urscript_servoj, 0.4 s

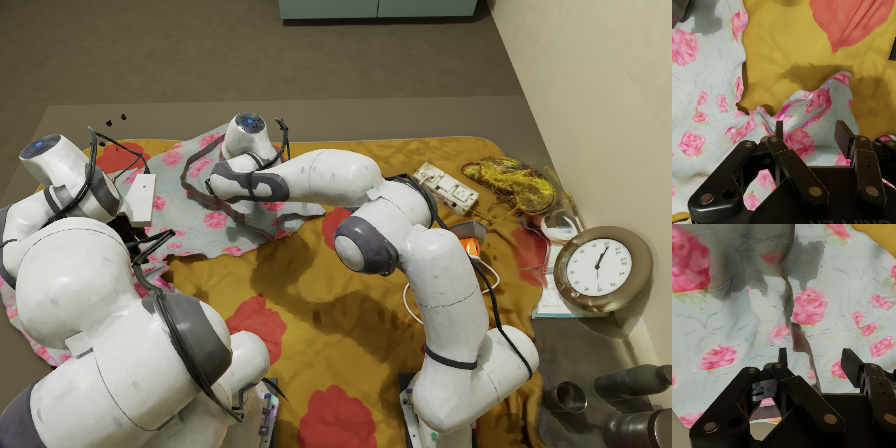R joints 29 47 18 -79 3 144 -2, 583 330 151, 10 41 -91, -62 74 26, 57. L joints 34 -22 1 -142 -2 113 -66, 322 460 276, -7 -10 -99, -98 -16 9, 55. Camera -102 13 1099, 50 -2 -86, -3 -100 0
servoj([0.5024, 0.8197, 0.3204, -1.3727, 0.0494, 2.5189, -0.0318]) # right
rq_move(89) # right
servoj([0.5912, -0.3894, 0.0100, -2.4822, -0.0348, 1.9682, -1.1439]) # left
rq_move(95) # left

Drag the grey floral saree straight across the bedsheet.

servoj([0.5106, 0.8908, 0.3138, -1.3410, 0.0436, 2.5556, -0.0420]) # right
rq_move(96) # left
